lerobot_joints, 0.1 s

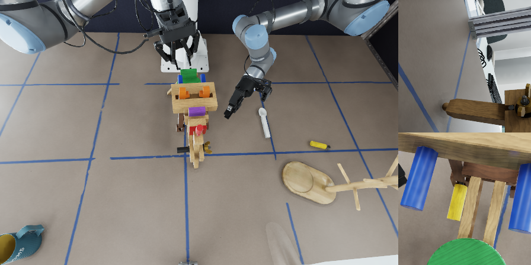R joints 27 -41 115 -111 104 59, 362 -3 285, 10 17 -98, 26 -96 -14, 42. L joints -17 -111 -105 20 56 71, 464 171 117, 75 -60 -29, 15 -27 95, 34. Camera 807 5 703, -41 7 -91, 6 100 5
{"right_j1.pos": 26.7, "right_j2.pos": -41.5, "right_j3.pos": 114.8, "right_j4.pos": -110.5, "right_j5.pos": 104.4, "right_j6.pos": 59.3, "right_grip.pos": 47, "left_j1.pos": -16.8, "left_j2.pos": -110.8, "left_j3.pos": -105.1, "left_j4.pos": 19.5, "left_j5.pos": 55.6, "left_j6.pos": 71.3, "left_grip.pos": 39}

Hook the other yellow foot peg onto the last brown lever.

{"right_j1.pos": 26.7, "right_j2.pos": -41.5, "right_j3.pos": 114.8, "right_j4.pos": -110.5, "right_j5.pos": 104.4, "right_j6.pos": 59.3, "right_grip.pos": 48, "left_j1.pos": -16.8, "left_j2.pos": -110.3, "left_j3.pos": -102.9, "left_j4.pos": 16.2, "left_j5.pos": 34.8, "left_j6.pos": 60.0, "left_grip.pos": 39}
